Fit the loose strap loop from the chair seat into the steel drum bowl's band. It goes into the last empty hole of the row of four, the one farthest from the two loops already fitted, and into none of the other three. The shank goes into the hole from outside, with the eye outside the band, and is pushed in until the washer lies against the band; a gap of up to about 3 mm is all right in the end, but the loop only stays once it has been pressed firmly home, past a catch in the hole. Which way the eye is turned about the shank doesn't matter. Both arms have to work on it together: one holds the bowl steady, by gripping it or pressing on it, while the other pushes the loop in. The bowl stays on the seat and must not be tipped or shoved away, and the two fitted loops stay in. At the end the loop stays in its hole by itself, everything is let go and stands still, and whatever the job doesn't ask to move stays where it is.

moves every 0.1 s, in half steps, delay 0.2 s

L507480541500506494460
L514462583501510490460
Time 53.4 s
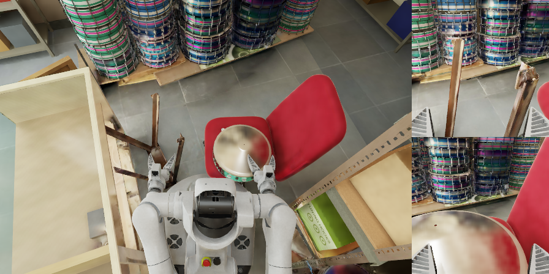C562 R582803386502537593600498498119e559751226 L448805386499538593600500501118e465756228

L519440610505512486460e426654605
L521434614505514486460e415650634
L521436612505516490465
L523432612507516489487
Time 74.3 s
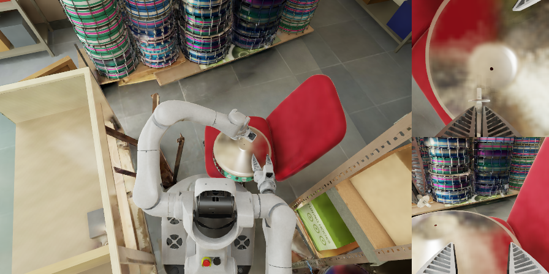C562 R582803386502537593600498498042e559751225 L549797419521594529443535426006e463679368

R500500500500500500474e512498497 L430528569499528464495
R500500500500500500494e512498497 L427534566499528464494e368594500
R471492518498504502500 L430544571501526466495e404608502
R445484534496508502500 L433566563500524470495
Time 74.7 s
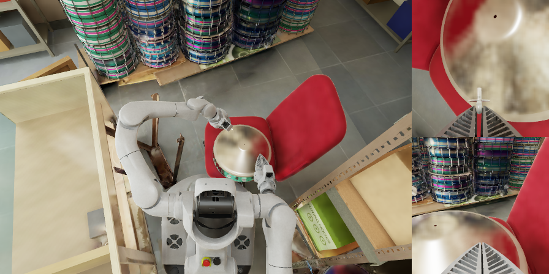C562 R581802386502537593600498499000e559752226 L537800435549584523438552441006e435689371

R434472545498508502500 L450584554500520472495
R434470547498510502500 L462596547502520474495
R445482542498508500500 L478600530502518478494
R457490539 L489592515499514484495
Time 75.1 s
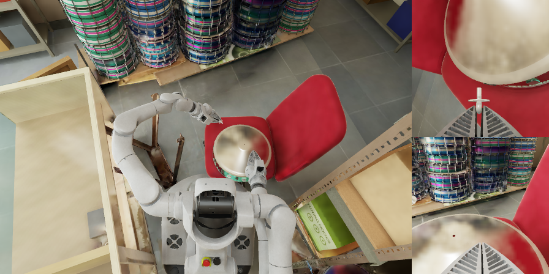C562 R568800393507541591600500492000e559759230 L526812449569571516443567452006e430710374

R478496524 L498566498499510492495
R489506515 L507550485498506496495
R489514511 L511544483
R489514511e485508511 L507538485500502498495
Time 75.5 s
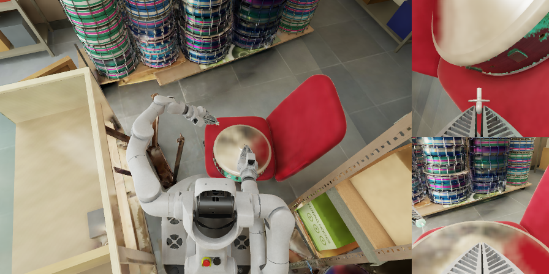C562 R562799398509541591600500490000e557767236 L525824451575565512445572457006e441726378

R493508510e483504509 L505528488e516530499
R496502506 L500518494
L500510496e510516499
L498508496e506514498
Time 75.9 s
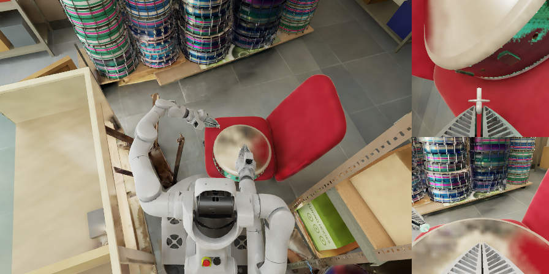C562 R561802399509541591600500490000e555769237 L526829450576564512446573457006e443730378

L498508496e506512498
L498508496e506512498
L498508496e506512498
L498506498e506510498
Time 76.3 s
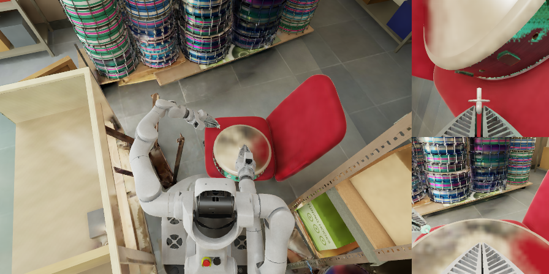C562 R561801400509541591600500490000e555769238 L526829449576563511446573457006e444731378

L498504498e506510498
hold
Le506510498
Le506510498
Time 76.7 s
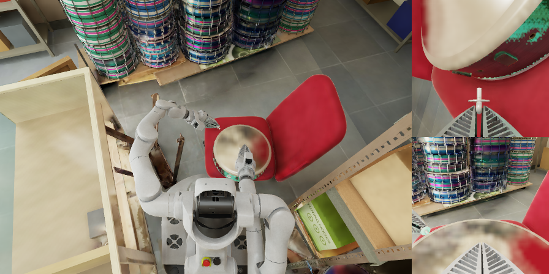C562 R561801400509541591600500490000e555769238 L526830449576564511446572457006e444731378

Le506510498
Le506510498
Le506510498
Le506510498
R502504500 L508506497e502502500
R504510500 L519512491e494502500
R504508500 L516504495
R500510498 L512508495498498498494
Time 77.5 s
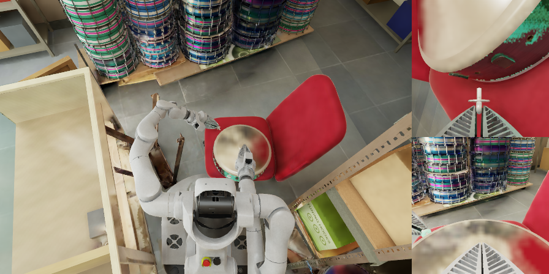C562 R561801400509540591600499490000e555769238 L528831448576564511445572458006e444731378

R500510498 L513512491
R500510498 L515510489
R498510498e488492499 L513504491500498500494
R498510496e486492497 L511502493
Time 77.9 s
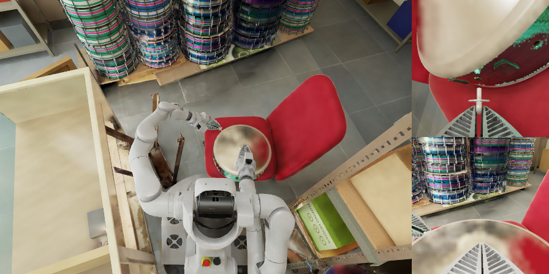C562 R562802400509540591600499490000e555769238 L530833447576564511446572457006e442731378

R502508496 L504496498
R502508496 L504496498
R502508496 L506498496
R502508496 L506498494
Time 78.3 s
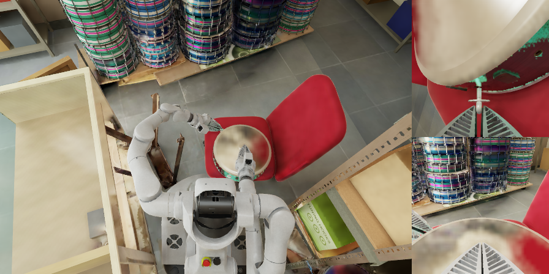C562 R561803400509540591600500490000e554768237 L531833445576565511446572456006e440730377

R502506498 L509496493
R502506498 L506496494
R502506498 L506496494
R502506496 L504498494
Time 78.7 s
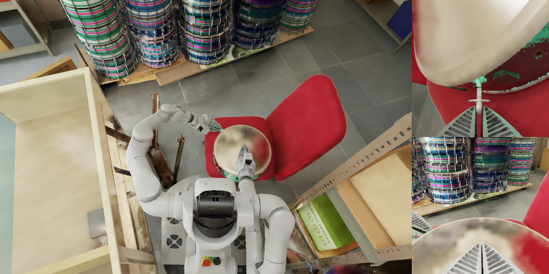C562 R561804400509540591600500490000e553768237 L532833445575565512446572456006e439729377

R502504498 L504498496
R502504498 L504498496
R500504498 L504498496
R500504498 L504498496
R500504498 L504498496
R500504498 L502498498
L502498498
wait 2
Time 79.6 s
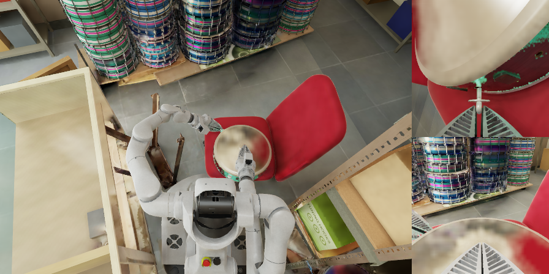C562 R561804400509540591600500490000e553768237 L532833445576564512446572456006e439729377

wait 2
R500504498 L500500500
R500504498 L500498502
R500506498 L502498504
R498506498 L502498504
R498506498 L500500506
R498506498 L496502506
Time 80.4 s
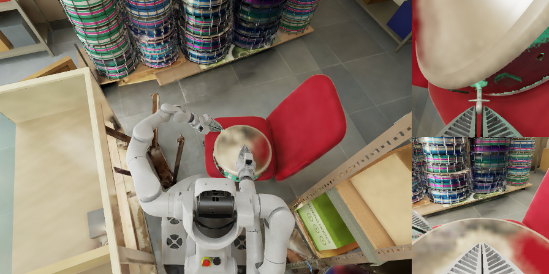C562 R561804400509540591600500490000e553768237 L533832444576564511446572457006e439729377

R498506498 L498502504
R498506498 L498504506
R498506498 L495502508
R498506498 L493502508
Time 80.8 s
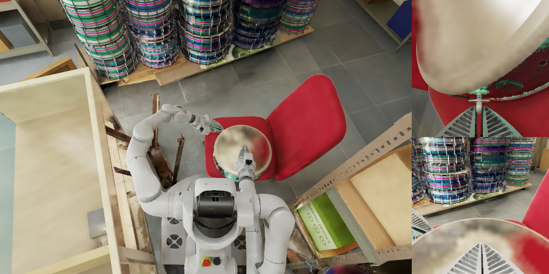C562 R561804400509540591600500490000e553768237 L534833443576564511446572457006e439729377

R498506498 L493502508
R498506498 L493502508
R498506498 L493502508
R498506498 L493500508
R498506498 L496500506
R498506498 L498500504
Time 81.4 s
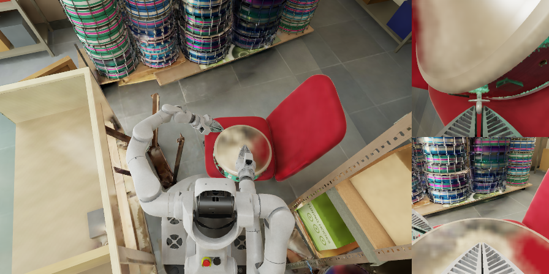C562 R561804400509540591600500490000e553768237 L534833443576564511446572457006e439729377

R498506498
R498506498
R498506498
R498506498
R498506498
R498506498 L502500496
R498506498 L507500490
R498506498 L505500492
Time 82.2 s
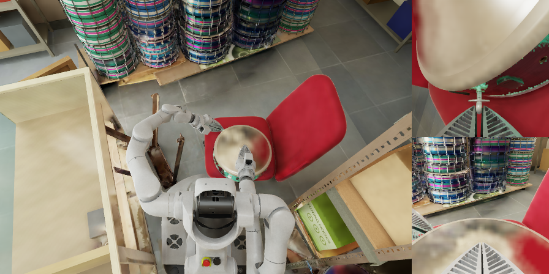C562 R561804400509540591600500490000e553768237 L534833444576564512446572456006e438729377

R498506498 L504500494
R498506498 L507502492
R498506498 L509500491
R498506498 L511498491
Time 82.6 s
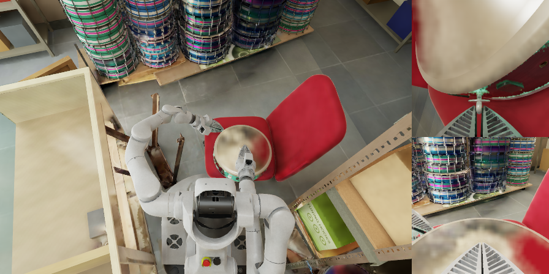C562 R561804400509540591600500490000e553768237 L534833443575564512446572456006e437728377

R498506498 L507498489
R498506498 L505498486
R498506498 L507500487
R498506498 L507502492
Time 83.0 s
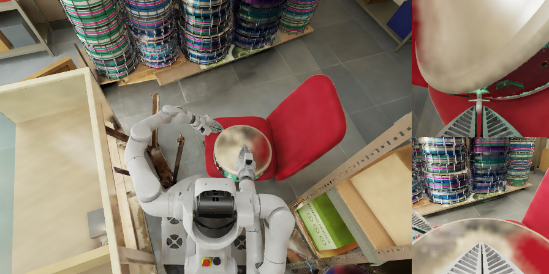C562 R562804400509540591600499490000e553768237 L534833443575564513446572456006e437728377

R496506498 L504502496
R496506498 L504502496
R496506498 L504500496
R496506498 L502500496
R496506498 L502500496
R496506498 L502500496
R496506498
R496506498
R496506498
R496506498
R496506498
R496506498
R496506498
R496506498 L502500496
R496506498 L504500494
R496506498 L502500496
R496506500 L502500496
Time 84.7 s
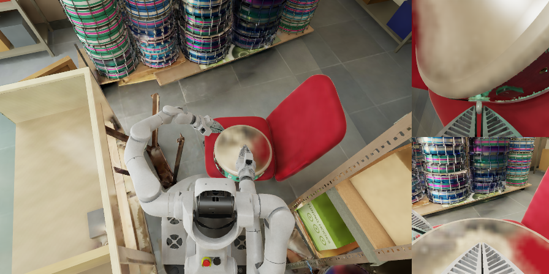C562 R562804400510540591599499490000e553768237 L535833442576564513446572456006e436728377

R496506500 L502500494
R494506498 L502500494
R494506498 L500500496
R494506500 L500500496
R494506500 L500500494
R494506498 L500500494
R494506498 L500500496
R494506500 L500500496
R494506498 L500500494
R494506498 L500500496
R494506500 L500500496
R494506500 L500500498500500500522
R494506498 L498500500500500500522
R494506498 L494498504500500500518
R494506500 L485496513500500500505
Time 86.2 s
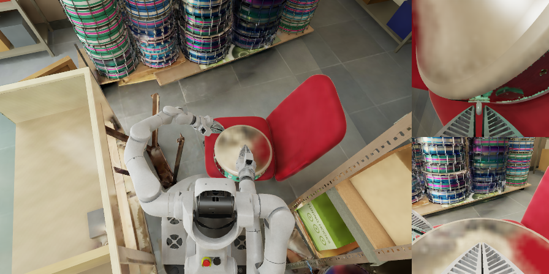C562 R562804400510540591599499490000e553768237 L536833441576564512446572456023e436728377

R496496498 L481496517
R496484496 L483496515
R501474486 L476494520
R507468483 L470494524
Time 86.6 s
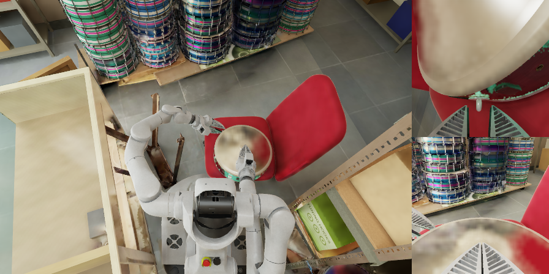C562 R562803399509541591599500490000e553767237 L534832442576564511446572457026e437728377

R505476484e493476483 L476496520
R503482486e491476485 L480496519
R505484486 L481494517
R505484490 L481496517
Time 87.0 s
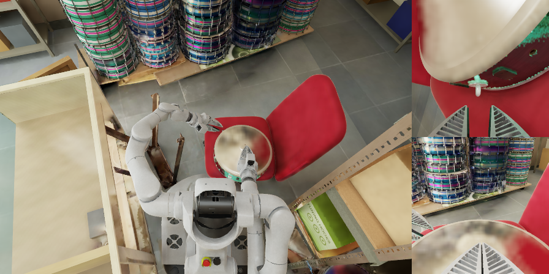C562 R563799396509541591600499490000e554764234 L529831446576564511446572457026e438728377

R505484492 L483498515
R504484494 L487498513
R504484494 L487496511
R502484494 L487496513
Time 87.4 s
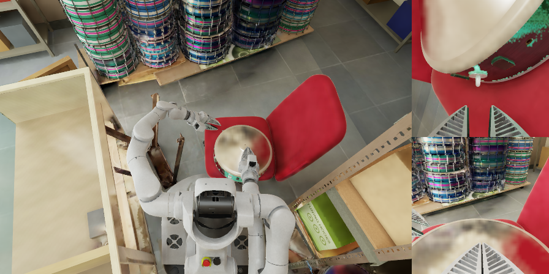C562 R565798394509542590599499490000e554760232 L527830447576564511446572457026e440729377

R502484496e489484493 L487498513e518512501
R502488498e486486497 L491500509
R502490500 L495498508e508508501
R500490502 L497494510
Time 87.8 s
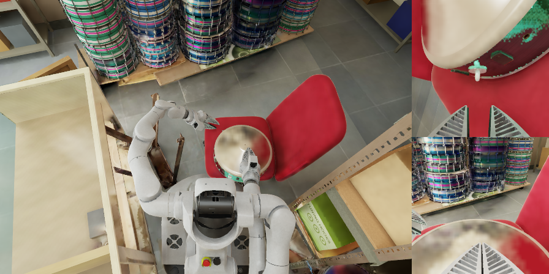C562 R565797393509542591600499490000e553758231 L525830448576564511445572457026e442730378

R500490504 L497496508e504508500
R498492502 L497496508
R498492502 L495498508e504508500
R498494502 L496498506e504508500
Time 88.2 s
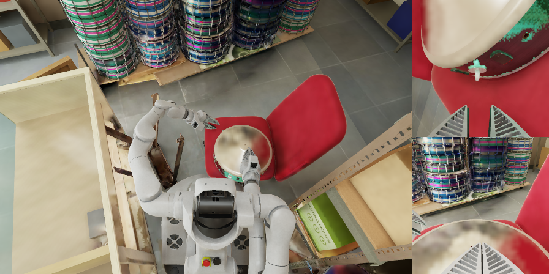C562 R565796393509541591600499490000e553758231 L525830449576564511446572457026e442730378

R500496502 L496500504
L498500504e506508500
Le506510500
Le506508500
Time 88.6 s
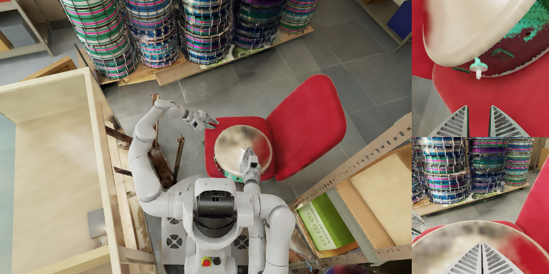C562 R565796393509541591600499490000e552757231 L525829449576564512446572456026e442730378

Le506508500
Le506510500
Le506508500
Le506508500
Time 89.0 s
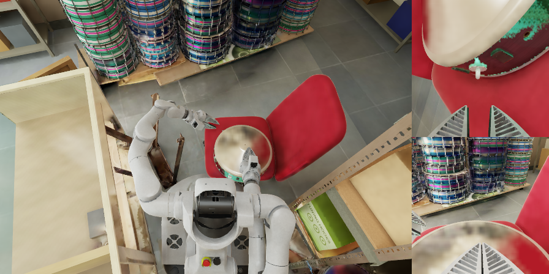C562 R565796393509541591600499490000e552757231 L525829449576564512446572456026e442730378

Le506510500
Le506510500
Le506508500
Le506510500
Le506510500
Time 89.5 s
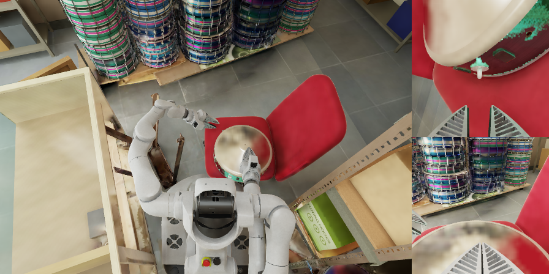C562 R565796393509541591600499490000e552757231 L525829449576564512446572456026e442730378

Le506508500
Le506510500
Le506508500
Le506508500
Le506508500
Le506510500
Le506510500
Le506508500
Le506508500
Le506510500
Le506508500
Le506508500
Le506510500
Le506508500
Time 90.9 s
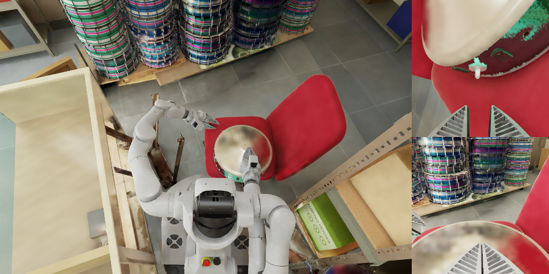C562 R565796393509541591600499490000e552757231 L525830449576564512446572456026e442730378

done
